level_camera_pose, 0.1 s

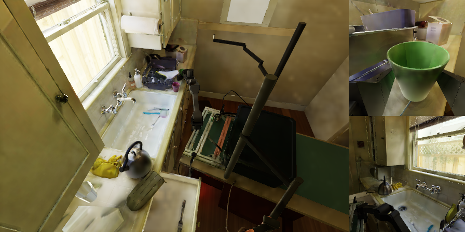R 84 1005 1546, -42 19 89, 90 0 43, 60. Camera 1250, 0 73 68, 100 0 0
R521751636458519589590500543060

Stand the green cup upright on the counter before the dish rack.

R519752637456519588590500544044
